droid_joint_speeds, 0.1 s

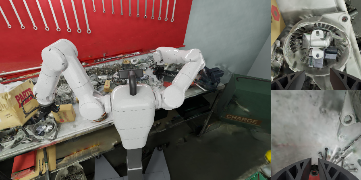R joints 36 -47 -50 -87 19 -7 69, 483 -293 162, 9 -8 -99, 80 60 2, 9. L joints 96 76 -26 -130 -16 -11 -8, 146 559 171, 9 36 -93, -99 17 -3, 39. Camera -577 62 958, 76 -10 -65, -13 -99 0

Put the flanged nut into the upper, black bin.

[-0.15, -0.13, 0.03, 0.61, 0.15, -0.13, 0.13, 1.00, 0.00, 0.00, 0.00, 0.00, 0.00, 0.00, 0.00, 0.49]
